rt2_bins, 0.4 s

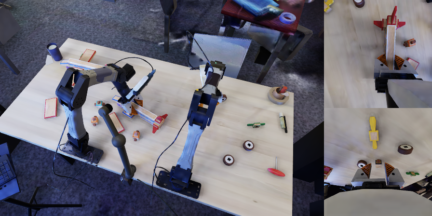R 427 -282 63, -10 -7 -99, 47 -88 1, 56. L 289 71 57, -14 -50 -86, -97 24 2, 31. Camera -246 -248 1037, 51 17 -85, 32 -95 0

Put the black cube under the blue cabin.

0 128 129 128 129 127 129 104 128 128 128 128 128 128 255
